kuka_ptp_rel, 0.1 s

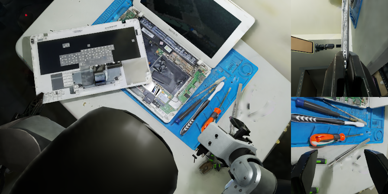R joints -21 -48 15 -41 -26 37 71, 250 -114 111, 39 42 -82, 90 1 43, 59. L joints 55 41 -21 3 40 5 79, 15 288 61, 94 30 -12, -12 -4 -99, 4. Camera 106 5 728, 13 11 -98, 66 -75 0

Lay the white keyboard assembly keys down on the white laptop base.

R: GRIP(60.0)
L: PTP_REL {A1 -1.32, A2 3.40, A3 0.05, A4 1.10, A5 1.69, A6 -1.97, A7 -0.26}
L: GRIP(0.0)
